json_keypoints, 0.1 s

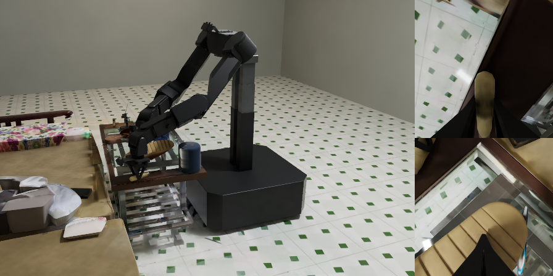R 627 137 62, 38 37 -85, 69 -73 -1, 0. L 672 342 15, 8 5 -100, 39 -92 -2, 20. Base. Camera 948 1979 794, -33 -88 -34, -94 35 0
{"right": {"points": [580.9, 92.4, 163.5, 619.9, 144.2, 62.0, 633.6, 129.6, 61.9]}, "left": {"points": [662.9, 335.3, 134.8, 680.3, 323.5, 15.0, 664.6, 360.3, 15.7]}, "base": [0.0, 0.0, 0.000]}

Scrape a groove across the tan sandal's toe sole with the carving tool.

{"right": {"points": [581.5, 92.7, 161.4, 619.8, 143.6, 59.1, 633.6, 128.7, 58.9]}, "left": {"points": [664.4, 332.0, 135.0, 677.7, 329.1, 15.4, 669.9, 347.5, 15.7]}}
